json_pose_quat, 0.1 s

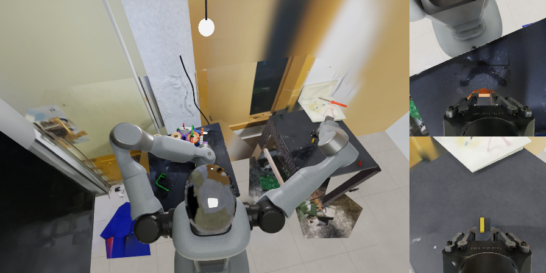R 509 -729 60, 36 -27 -89, -53 -85 5, 28. L 274 6 81, -2 1 -100, 27 96 0, 22. Camera -173 16 1247, 54 -3 -84, -8 -100 -2
{"right": {"position": [0.509, -0.729, 0.060], "rotation": [0.086, 0.937, -0.262, 0.216], "gripper": 0.028}, "left": {"position": [0.274, 0.006, 0.081], "rotation": [0.009, -0.136, -0.991, -0.001], "gripper": 0.022}}

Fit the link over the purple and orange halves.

{"right": {"rotation": [0.087, 0.937, -0.261, 0.215]}, "left": {"position": [0.279, 0.008, 0.083], "rotation": [0.000, -0.140, -0.990, 0.003], "gripper": 0.005}}
